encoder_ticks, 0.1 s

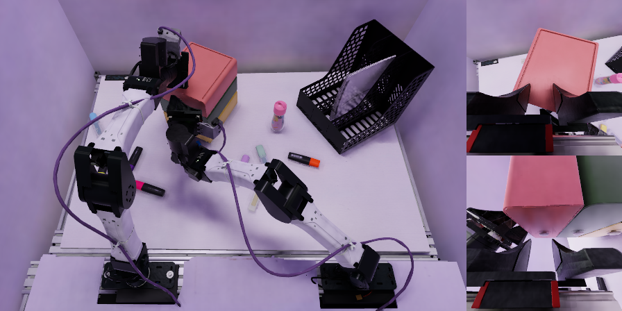R joints 58 150 123 29 60 90, 466 213 197, 100 -3 2, 2 3 -100, 46. L joints -10 107 97 -19 1 0, 538 209 246, 86 -16 -48, -18 -98 0, 50. Camera -171 25 972, 50 2 -86, 1 -100 -1
2713,3759,3446,2381,2734,3076,46,1933,3268,3157,1831,2059,2049,50

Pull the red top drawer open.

2703,3756,3437,2371,2738,3077,46,1932,3275,3148,1790,2059,2046,50
